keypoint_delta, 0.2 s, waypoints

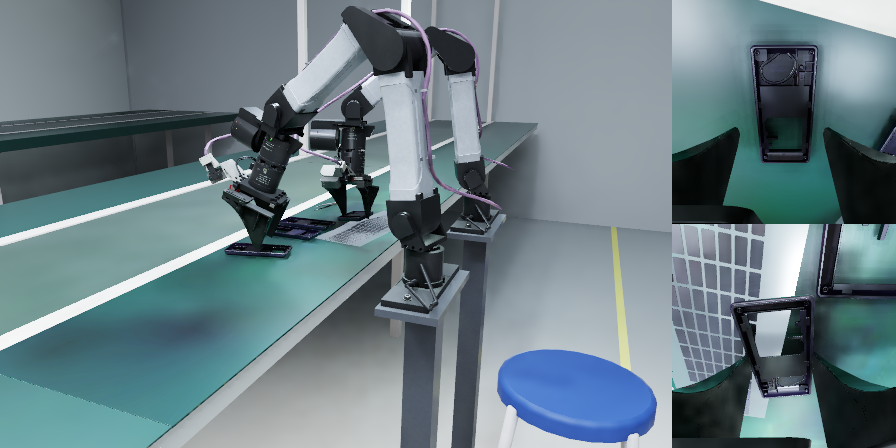R 47 325 1332, -5 97 -23, -92 5 39, 56. L -145 309 1080, -39 92 8, 19 0 98, 79. Camera 348, 0 26 97, 100 0 0

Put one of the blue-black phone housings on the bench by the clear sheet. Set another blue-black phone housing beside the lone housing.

R494487505452502516528496483 L500500500501500505499500496
